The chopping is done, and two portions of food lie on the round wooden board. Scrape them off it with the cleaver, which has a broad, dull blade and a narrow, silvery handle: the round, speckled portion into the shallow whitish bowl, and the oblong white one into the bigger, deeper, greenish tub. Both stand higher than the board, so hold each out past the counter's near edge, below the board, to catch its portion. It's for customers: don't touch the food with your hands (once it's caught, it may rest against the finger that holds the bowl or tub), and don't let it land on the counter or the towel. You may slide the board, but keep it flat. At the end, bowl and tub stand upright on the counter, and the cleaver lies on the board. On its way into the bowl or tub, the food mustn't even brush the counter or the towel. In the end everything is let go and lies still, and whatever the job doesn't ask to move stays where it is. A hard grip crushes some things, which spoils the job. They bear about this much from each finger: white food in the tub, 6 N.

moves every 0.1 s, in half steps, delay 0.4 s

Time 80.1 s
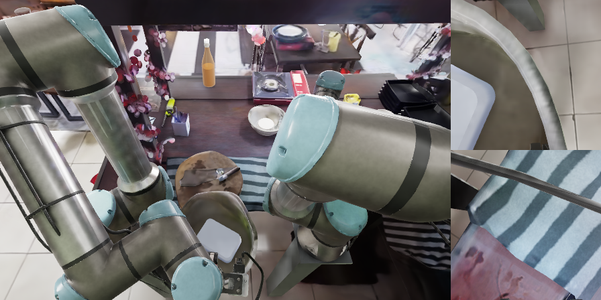C550 R581677398501600500443501582046 L492677288502598519490519402004

R533494502 L509496727
R516498500 L507496727
R508498501 L501498728
R504500499 L497500728
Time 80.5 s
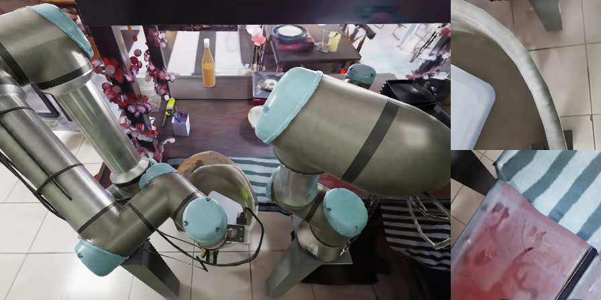C550 R599674400501600500443501582046 L494675314502598519490519402004

L493502729
L491504729
L487506730
L485506730
